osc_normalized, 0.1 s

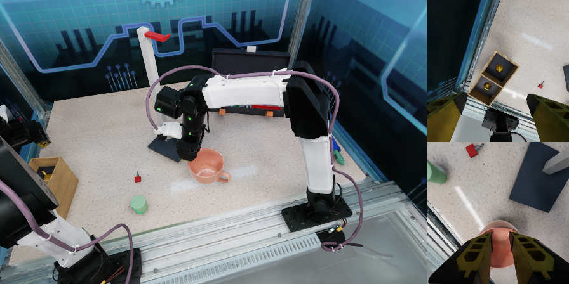R 250 23 110, 10 14 -98, 90 -43 3, 27. L 261 435 228, 23 10 -97, 37 -93 0, 93. Camera -225 73 694, 64 -17 -75, -26 -96 0

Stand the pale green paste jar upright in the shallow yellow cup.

[-0.052, 0.063, -0.014, 0.020, -0.001, -0.011, 0.41, 0.000, 0.000, 0.000, 0.000, 0.000, 0.000, -1.00]
